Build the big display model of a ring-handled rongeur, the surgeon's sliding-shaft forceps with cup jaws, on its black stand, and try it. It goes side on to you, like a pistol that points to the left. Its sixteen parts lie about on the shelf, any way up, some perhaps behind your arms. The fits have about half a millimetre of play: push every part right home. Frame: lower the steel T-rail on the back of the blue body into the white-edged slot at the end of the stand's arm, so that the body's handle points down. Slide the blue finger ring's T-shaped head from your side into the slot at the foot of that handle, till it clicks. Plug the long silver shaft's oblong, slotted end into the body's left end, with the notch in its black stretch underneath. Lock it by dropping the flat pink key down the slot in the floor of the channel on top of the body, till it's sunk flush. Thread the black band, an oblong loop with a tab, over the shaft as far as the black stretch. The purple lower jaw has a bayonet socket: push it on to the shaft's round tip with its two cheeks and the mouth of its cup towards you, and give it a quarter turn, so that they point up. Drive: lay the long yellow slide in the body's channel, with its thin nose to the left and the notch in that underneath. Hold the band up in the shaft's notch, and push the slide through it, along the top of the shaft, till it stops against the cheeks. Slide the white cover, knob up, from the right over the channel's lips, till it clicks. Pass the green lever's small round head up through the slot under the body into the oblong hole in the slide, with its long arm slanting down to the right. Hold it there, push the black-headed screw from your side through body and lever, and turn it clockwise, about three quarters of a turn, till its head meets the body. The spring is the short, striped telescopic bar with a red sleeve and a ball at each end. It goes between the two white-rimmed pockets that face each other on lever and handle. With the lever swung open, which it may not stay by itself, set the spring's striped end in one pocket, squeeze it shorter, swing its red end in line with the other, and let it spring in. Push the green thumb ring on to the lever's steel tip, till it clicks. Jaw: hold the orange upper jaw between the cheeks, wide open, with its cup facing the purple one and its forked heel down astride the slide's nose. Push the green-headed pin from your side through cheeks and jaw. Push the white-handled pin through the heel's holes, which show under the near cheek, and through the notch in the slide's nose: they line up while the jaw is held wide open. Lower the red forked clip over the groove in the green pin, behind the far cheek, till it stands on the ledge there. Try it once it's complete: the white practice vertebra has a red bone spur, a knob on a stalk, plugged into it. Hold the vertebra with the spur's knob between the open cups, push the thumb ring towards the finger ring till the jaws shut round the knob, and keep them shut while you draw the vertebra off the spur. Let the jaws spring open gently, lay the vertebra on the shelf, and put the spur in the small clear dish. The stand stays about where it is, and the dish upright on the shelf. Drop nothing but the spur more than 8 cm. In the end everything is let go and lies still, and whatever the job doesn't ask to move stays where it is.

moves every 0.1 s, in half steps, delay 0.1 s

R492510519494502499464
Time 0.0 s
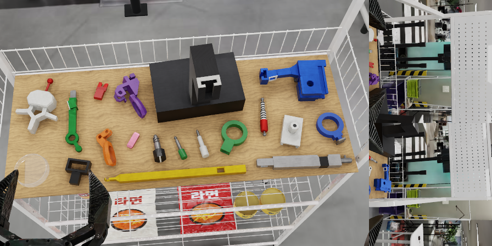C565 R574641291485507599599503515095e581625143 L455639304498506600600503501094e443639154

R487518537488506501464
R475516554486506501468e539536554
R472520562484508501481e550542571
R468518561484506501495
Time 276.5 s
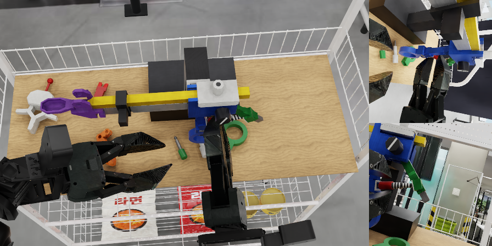C565 R513664328493491599528595510021e568645210 L492676317589534531533500406035e411622221

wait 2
R502502478
R504504458
R504514456491496485500
R505522466484494475500
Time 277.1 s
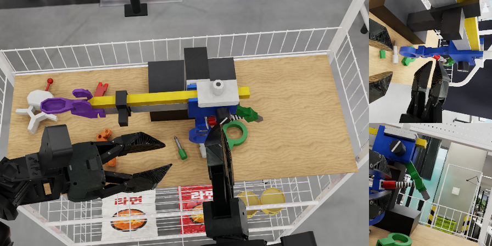C565 R513666323492494600530595508021e571645208 L492676317589534531533500406035e411622221

R507518485483494470506
R502516496481492468506e555486537
R502512502481492468505e555482541
R502512502483492468500
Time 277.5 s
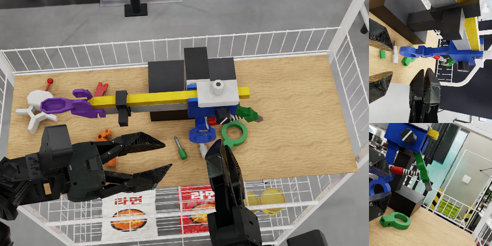C565 R515672320489512599550587495026e581643211 L492676317589534531533500406035e411622221

R500512500481492468500
R504514500481492468500
R502510502483492468500
R504514502481492468500
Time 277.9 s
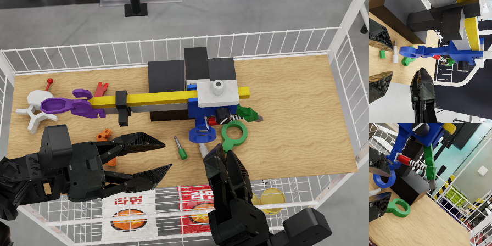C565 R516677319489530595569571486027e590640218 L492676317589534531533500406035e411622221

R504512502481492468500
R504512502481492468500
R504514502481492470500
R504510504484494473500
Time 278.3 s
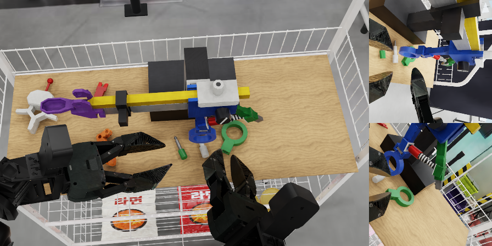C565 R518682319494546588584550480027e594635224 L492676317589534531533500406035e411622221

R504504504490496481500e499492516
R500506504491496485500e497494512
R504510502487498483500
R502506504488496481500
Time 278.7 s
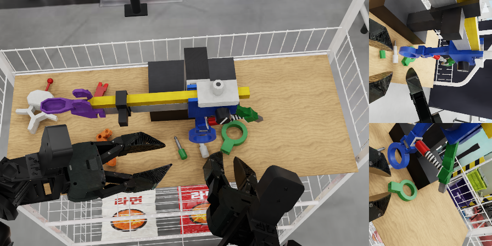C565 R519685319499556583591535478027e595633229 L492676317589534531533500406035e411622221

R500504504491496483500
R498504502491496485500
R498504502495498492500
R499496506
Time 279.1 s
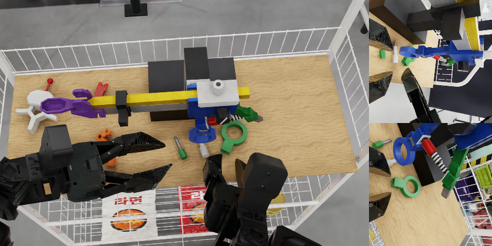C565 R519686319504562579595522478027e593631233 L492676317589534531533500406035e411622221

hold
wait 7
R499512516
R499524532
R503526534
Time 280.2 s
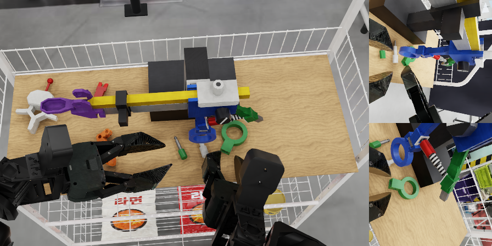C565 R519688321504561579595522478027e592631234 L492676317589534531533500406035e411622221

R505520531
R502510518500502500490
R501502508500500500490
R500498502500500502492
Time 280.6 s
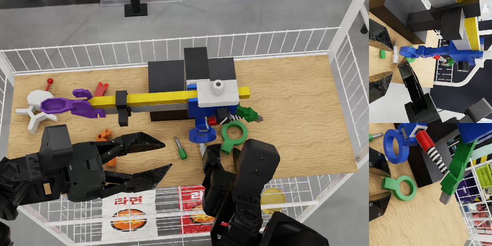C565 R519691326505561579595522478023e590631235 L492676317589534531533500406035e411622221

hold
hold
hold
R508502499496506500507
R516502495490512497500
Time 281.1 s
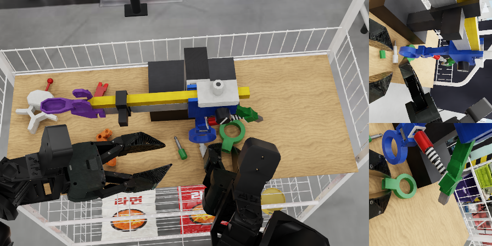C565 R520691326505562579595522477020e589631235 L492676317589534531533500406035e411622221

R523500494484518499500
R529500493482520498500
R531498493480520498500
R529498493476520500500
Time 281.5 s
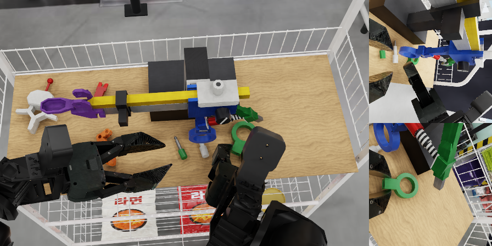C565 R524691325514568572592518465020e588631236 L492676317589534531533500406035e411622221

R528498496476520502500e485498507
R528498498478520502500e485498507
R529500494476520504500
R529500494474518502500
